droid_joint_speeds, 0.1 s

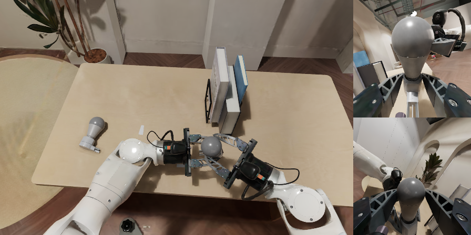R joints -79 -58 69 -92 13 -18 41, 476 -25 199, 45 89 -2, 80 -38 47, 58. L joints 58 -76 -59 -49 -24 -31 -66, 498 -44 131, 17 -98 4, -95 -18 -27, 38. Camera 175 23 770, 55 10 -83, 17 -99 0

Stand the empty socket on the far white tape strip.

[0.65, -0.01, -0.22, 0.59, 0.35, -0.05, 0.93, 0.80, 0.00, 0.00, 0.00, 0.00, 0.00, 0.00, 0.00, 1.00]
